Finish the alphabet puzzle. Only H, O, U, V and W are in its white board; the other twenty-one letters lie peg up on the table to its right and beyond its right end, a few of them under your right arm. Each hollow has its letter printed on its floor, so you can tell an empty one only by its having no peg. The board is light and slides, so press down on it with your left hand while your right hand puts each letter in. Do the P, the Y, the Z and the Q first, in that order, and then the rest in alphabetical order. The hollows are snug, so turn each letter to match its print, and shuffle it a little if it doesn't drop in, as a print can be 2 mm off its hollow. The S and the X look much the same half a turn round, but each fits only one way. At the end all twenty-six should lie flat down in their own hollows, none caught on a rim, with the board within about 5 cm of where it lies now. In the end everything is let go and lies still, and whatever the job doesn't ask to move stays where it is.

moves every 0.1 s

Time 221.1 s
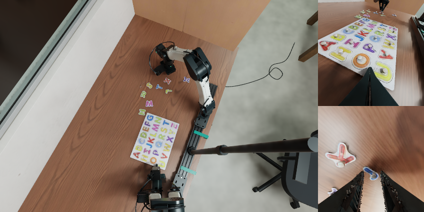C574 R519777397500600502449498586036 L501775241500548588599487507000

R502500506 L503519488486501498500
R501498507 L503519488486501498500
R500495508 L503519488486501498500
R500494508 L503519489486501498500
R500494508 L503519489486501498500
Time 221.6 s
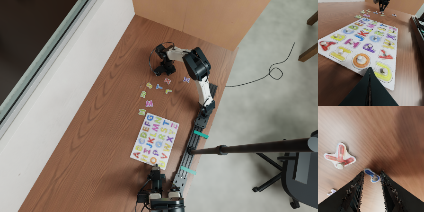C574 R519778397501600501449499586036 L501775241500548588599487507000

R500493508 L503519489486501498500
R501495506 L503519488486501498500
R500497503 L503519488486501498500
L503519489486501498500
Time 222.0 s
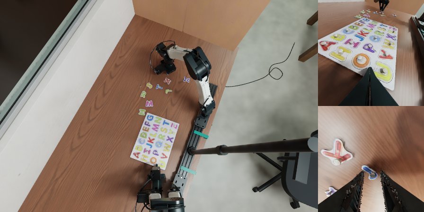C574 R520777398500600501448499586036 L501775241500548588599487507000

L503519489486501498500
L503519489486501498500
L503519488486501498500
L503519488486501498500
R500500500500501500464 L503519488486501498500
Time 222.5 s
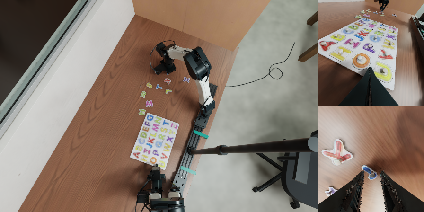C574 R519777398499600501448499585025 L501775241500548588599487507000

R500500500500501500464 L503519489486501498500
R500500500500501500487 L503519489486501498500
R500499500500501500493 L503519489486501498500
R497481504504504503493 L503519488486501498500
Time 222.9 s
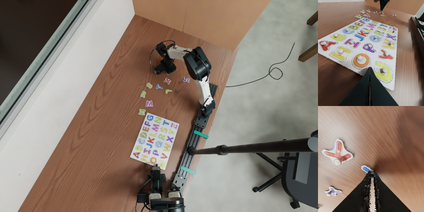C574 R519777398500600501448499585008 L501775241500548588599487507000

R493463509509507507493 L503519488486501498500
R491457507510513508493 L503519489486501498500
R490454503510518509493 L503519489486501498500
R490465488506521507493 L503519489486501498500
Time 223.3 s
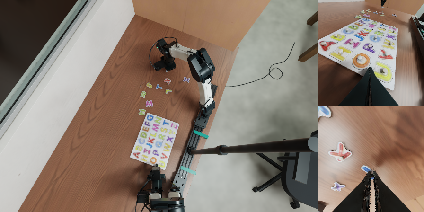C574 R518767400494599509459490590008 L501775241500548588599487507000

R490474474502523505493 L503519488486501498500
R489484459500522504493 L503519488486501498500
R488489453499521504493 L503519488486501498500
R490491456500519504493 L502519489486501498500
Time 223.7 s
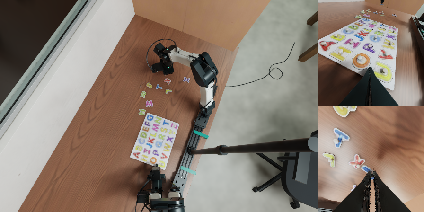C574 R515764389493599509476490597008 L501775241500548588599487507000

R490492458500518504493 L503519489486501498500
R489493458500518504493 L503519489486501498500
R487494456500517505493 L503519488486501498500
R490494467501515504493 L503519488486501498500
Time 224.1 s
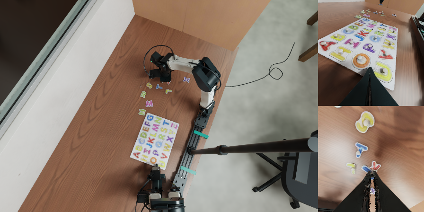C574 R511763375492599508490492599008 L501775241500548588599487507000

R491494466501515504493 L503519488486501498500
R491495463500515504493 L503519489486501498500
R489496457500516505493 L503519489486501498500
R492496467501514505493 L503519489486501498500
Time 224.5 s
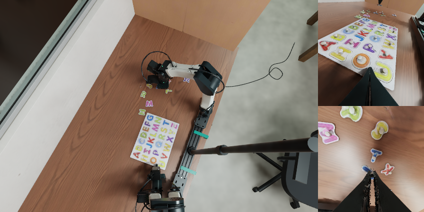C574 R508763364491599507502493600008 L501775241500548588599487507000

R492496466500515504493 L503519488486501498500
R492496463499515504493 L503519488486501498500
R490496457499516504493 L503519489486501498500
R494496466499514504493 L503519489486501498500
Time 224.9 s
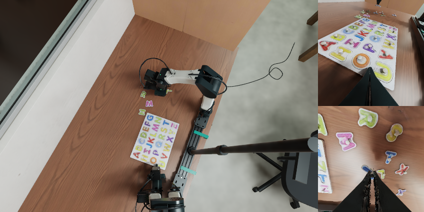C574 R504763352490599506513495599008 L501775241500548588599487507000

R493496466499515504493 L503519489486501498500
R493497463498516504493 L503519488486501498500
R491497457498516504493 L503519488486501498500
R494497466498514503493 L503519488486501498500
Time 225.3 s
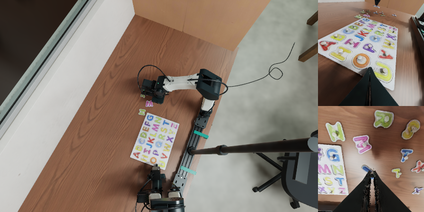C574 R501763340490599505524498597008 L501775241500548588599487507000

R494497466498515503493 L503519489486501498500
R493497463498516503493 L503519489486501498500
R492497456497516503493 L503519489486501498500
R494497465498514503493 L503519488486501498500
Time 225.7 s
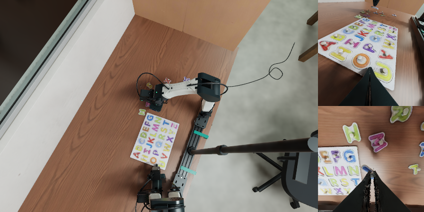C574 R499763328490599503535500594008 L501775241500548588599487507000

R493497466497515502493 L503519488486501498500
R491497463497516502493 L503519489486501498500
R488498457497516501493 L503519489486501498500
R491499466498514501493 L503519489486501498500
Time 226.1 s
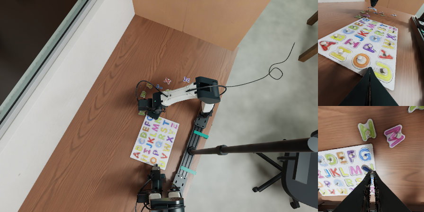C574 R496763315489599501545504589008 L501775241500548588599487507000

R492499466498515500493 L503519488486501498500
R492499464498516500493 L503519488486501498500
R490499457497516500493 L503519488486501498500
R493499467498514500493 L503519489486501498500
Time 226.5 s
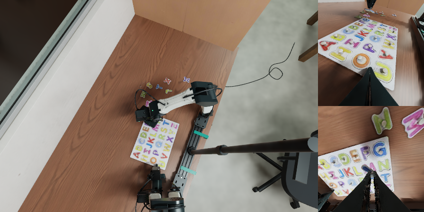C574 R494763303490600499556506583008 L501775241500548588599487507000

R493499467498515499493 L503519489486501498500
R492499463499515499493 L503519489486501498500
R491500456498516499493 L503519488486501498500
R494500467499514500493 L503519488486501498500
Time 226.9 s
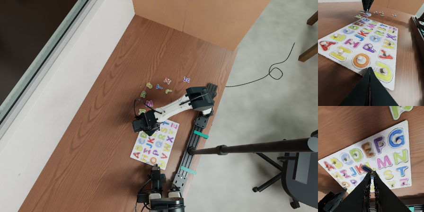C574 R491763291492600498565507576008 L501775241500548588599487507000

R494502468499515500493 L503519488486501498500
R493503465499516499493 L503519489486501498500
R492505461499516499493 L503519489486501498500
R495508465500517498493 L503519489486501498500
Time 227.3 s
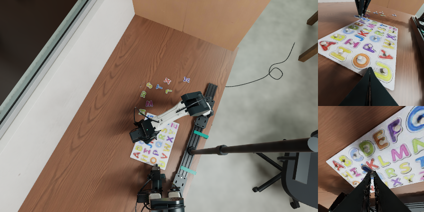C574 R489765280494600497575507566008 L501775241500548588599487507000

R497509472501517497493 L503519488486501498500
R498509477502516497493 L503519488486501498500
R499508482502513498493 L503519489486501498500
R500508487502512499493 L503519489486501498500
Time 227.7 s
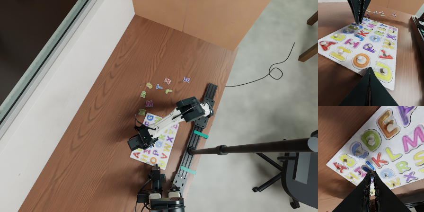C574 R488768273498600498583503556008 L501775241500548588599487507000

R502508491502510498493 L503519489486501498500
R502509494502509498493 L503519488486501498500
R502509494502508498493 L503519488486501498500
R502508494502508499493 L503519488486501498500
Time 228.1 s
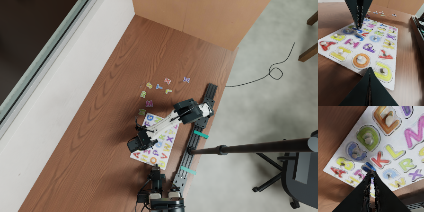C574 R488771272501600499588499548008 L501775241500548588599487507000

R503508493503507499493 L503519489486501498500
R503507494503506499493 L503519489486501498500
R502504495502504500493 L503519489486501498500
R501502497 L503519488486501498500
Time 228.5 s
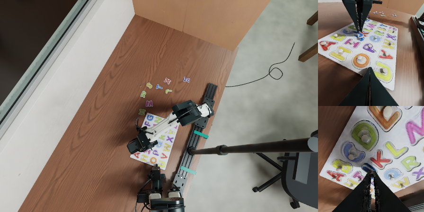C574 R489773271503600500590497543008 L501775241500548588599487507000

R501500497 L503519488486501498500
R501500497 L503519488486501498500
R501500497 L503519489486501498500
R501500498 L503519489486501498500
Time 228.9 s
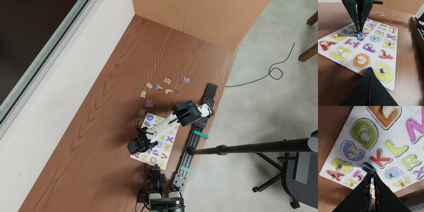C574 R489773270503600500591497542008 L501775241500548588599487507000

L503519489486501498500
L503519488486501498500
L503519488486501498500
L503519489486501498500
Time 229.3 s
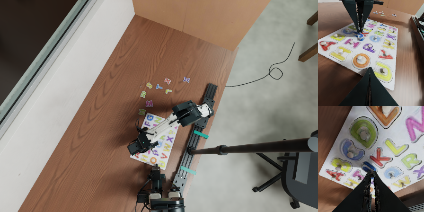C574 R489773270503600501591497542008 L501775241500548588599487507000

L503519489486501498500
L503519489486501498500
L503519488486501498500
L503519488486501498500
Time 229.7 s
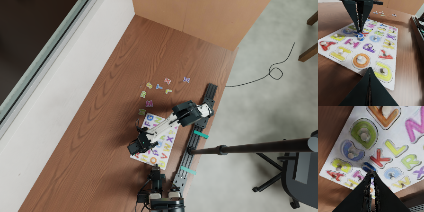C574 R489773271502600502591497542008 L501775241500548588599487507000

R501503501501499499493 L503519488486501498500
R501505502502499498493 L502519489486501498500
R502508502502499498493 L503519489486501498500
R502510502502499497493 L503519489486501498500
R503512502502500497493 L503519488486501498500
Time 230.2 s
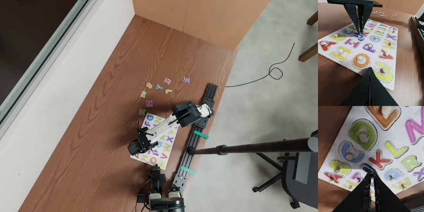C574 R489774271503600503591496542008 L501775241500548588599487507000

R502510501501500497493 L503519488486501498500
R501505500501500499493 L503519488486501498500
R499500499500499500493 L503519489486501498500
L503519489486501498500
L503519489486501498500
L503519488486501498500
L503519488486501498500
L503519489486501498500
L503519489486501498500
L503519489486501498500
L503519488486501498500
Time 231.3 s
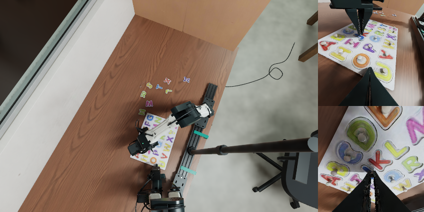C574 R490775271504600504591495542008 L501775241500548588599487507000

L503519488486501498500
L503519488486501498500
L502519489486501498500
L503519489486501498500
L503519489486501498500
L503519488486501498500
L503519488486501498500
R501500502501501499493 L503519488486501498500
R502500503 L503519489486501498500
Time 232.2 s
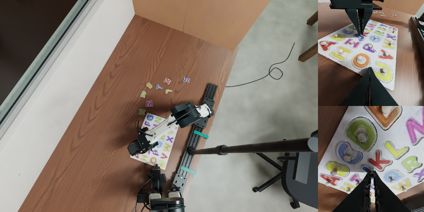C574 R490775271505600504590494543008 L501775241500548588599487507000

R502501503502501499493 L503519489486501498500
R502501503 L503519489486501498500
R496503499500501502493 L503519488486501498500
R491505496498501504493 L503519488486501498500
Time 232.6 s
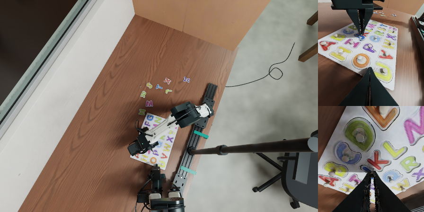C574 R490775271505600504590494543008 L501775241500548588599487507000

R492505496499501503493 L503519489486501498500
R493505497499501503493 L503519489486501498500
R492504496499501504493 L503519489486501498500
R495504498499501502493 L503519488486501498500
R498505500500501501493 L503519488486501498500
R499506500501501500493 L503519488486501498500
R501502501 L503519489486501498500
R502499502 L503519489486501498500
R502499501 L503519489486501498500
L503519488486501498500
L503519488486501498500
L503519489486501498500
L503519489486501498500
L503519489486501498500
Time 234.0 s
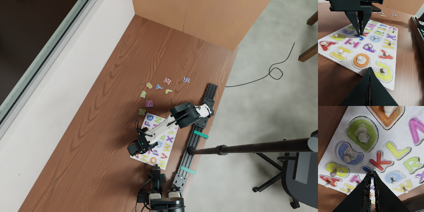C574 R489776271504600504590494543008 L501775241500548588599487507000

L503519488486501498500
L503519488486501498500
R502499502 L503519488486501498500
R502499501 L503519489486501498500
R502499501 L503519489486501498500
R502500501 L503519489486501498500
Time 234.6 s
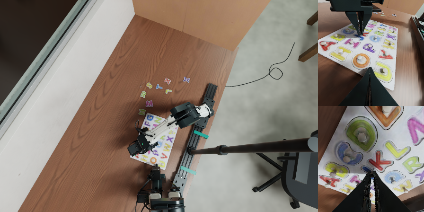C574 R490776271504600505591494542008 L501775241500548588599487507000

R501500501 L503519488486501498500
L503519488486501498500
L503519489486501498500
R500499500500500500520 L503519489486501498500
R499499500500500500520 L503519489486501498500
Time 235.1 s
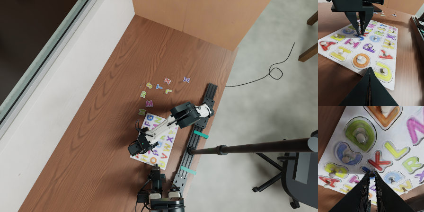C574 R490776271504600505591494542019 L501775241500548588599487507000

R494479497497503505514 L503519488486501498500
R489460494494507510500 L503519488486501498500
R490451498494510510511 L503519488486501498500
R493452503496512507511 L503519489486501498500
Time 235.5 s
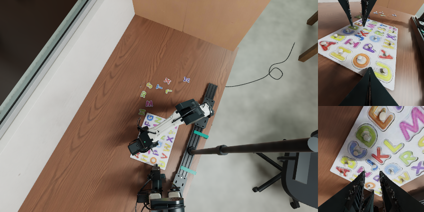C574 R489766271498600501593502537034 L501775241500548588599487507000

R500467517498513503505 L503519489486501498500
R499477525498513504500 L503519489486501498500
R501483536498513504500 L503519488486501498500
R504488543498512504500 L503519488486501498500
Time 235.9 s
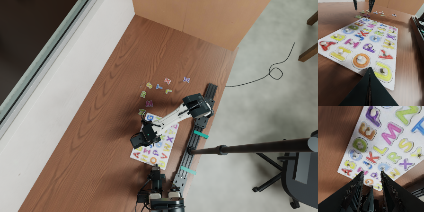C574 R492760279496600501597503526037 L501775241500548588599487507000

R502492540498510504500 L503519489486501498500
R503494540499508503500 L503519489486501498500
R503495540499507503500 L503519489486501498500
R504496543499507504500 L503519488486501498500
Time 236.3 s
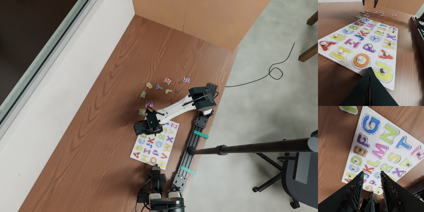C574 R495759293495600501599505514037 L501775241500548588599487507000

R501495529499503504500 L503519488486501498500
R501496529500503503500 L503519488486501498500
R502498533500503503500 L503519489486501498500
R504500543500505503500 L503519489486501498500
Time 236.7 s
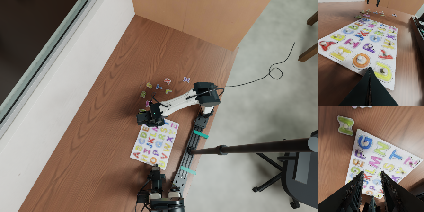C574 R497760303493600502600506507037 L501775241500548588599487507000

R501498531500503504500 L503519489486501498500
R501498530500502504500 L503519488486501498500
R503499534500502503500 L503519488486501498500
R505500543500504503500 L503519489486501498500
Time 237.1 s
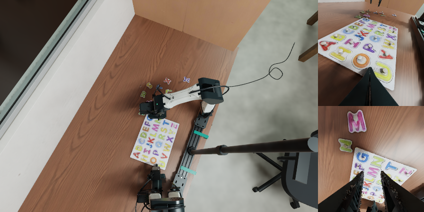C574 R499760315492600503600508501037 L501775241500548588599487507000

R502499531500502503500 L503519489486501498500
R503499530500501503500 L503519489486501498500
R504499533500502503500 L503519488486501498500
R506500542501504503500 L503519488486501498500
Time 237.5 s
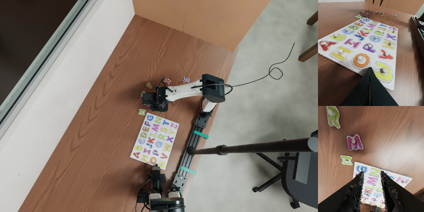C574 R502761326491599504599509494037 L501775241500548588599487507000

R502499530500502503500 L503519488486501498500
R503499530501501502500 L502519489486501498500
R505499534501502502500 L503519489486501498500
R507500542501503503500 L503519489486501498500
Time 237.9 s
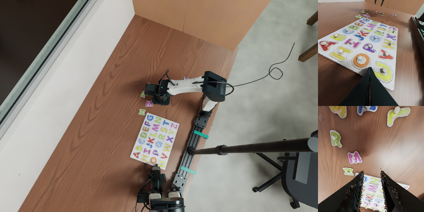C574 R505762337491599506599510488037 L501775241500548588599487507000

R504499532501501503500 L503519488486501498500
R504499532500501502500 L503519488486501498500
R505499535500502502500 L503519488486501498500
R507500542500503502500 L503519489486501498500
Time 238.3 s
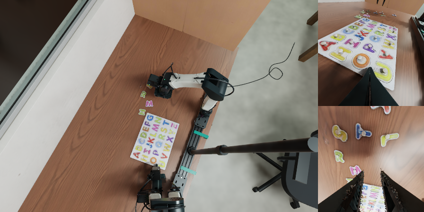C574 R508762349491599508598511481037 L501775241500548588599487507000

R503501531 L503519489486501498500
R502503531500500502500 L503519489486501498500
R502505535499501501500 L503519488486501498500
R506507542499503501500 L503519488486501498500
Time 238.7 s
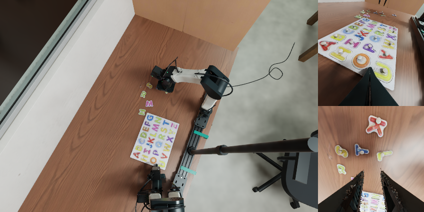C574 R513764360492599510597510476037 L501775241500548588599487507000

R500504532 L503519489486501498500
R498502533499501503500 L503519489486501498500
R498502538499503503500 L503519489486501498500
R501503543499504503500 L503519488486501498500
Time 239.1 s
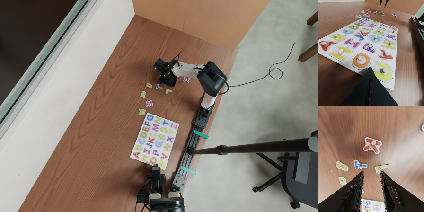C574 R516766370494599510595509470037 L501775241500548588599487507000

R501507541499504502500 L503519488486501498500
R500509536498504502500 L503519488486501498500
R499509530497504502500 L503519489486501498500
R499511522496504502500 L503519489486501498500
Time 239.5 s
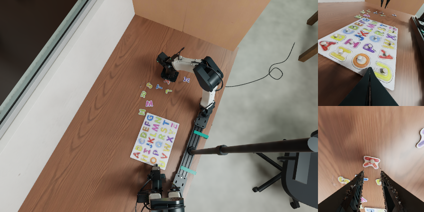C574 R519769379497600508593506463037 L501775241500548588599487507000

R497511516496504501500 L503519489486501498500
R496512512495504501500 L503519488486501498500
R495511511496504502500 L503519488486501498500
R495507510497503502500 L503519489486501498500
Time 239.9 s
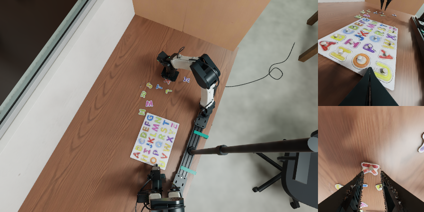C574 R521773381500600505592502460037 L501775241500548588599487507000

R495506508497503502500 L503519489486501498500
R494506507497502502500 L503519489486501498500
R495508506497502502500 L503519488486501498500
R495509505497502501500 L503519488486501498500
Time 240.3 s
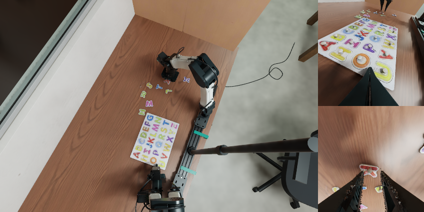C574 R521775381501600503591500460037 L501775241500548588599487507000

R495508505497502502500 L503519488486501498500
R494505506497502502500 L503519489486501498500
R494503507498502503500 L503519489486501498500
R493502507498502503500 L503519489486501498500
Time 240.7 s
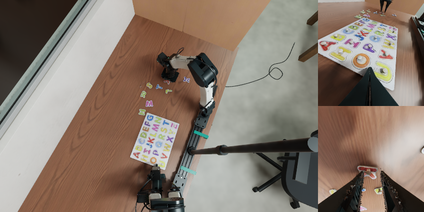C574 R521776380502600502591499459037 L501775241500548588599487507000

R493501507498502503500 L503519488486501498500
R493501507499502503500 L503519488486501498500
R496501505499501502500 L503519489486501498500
R497501503 L503519489486501498500
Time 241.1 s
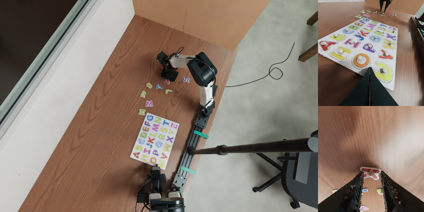C574 R520777382500600501591500458037 L501775241500548588599487507000

R498500502 L503519489486501498500
L503519488486501498500
L503519488486501498500
L503519488486501498500
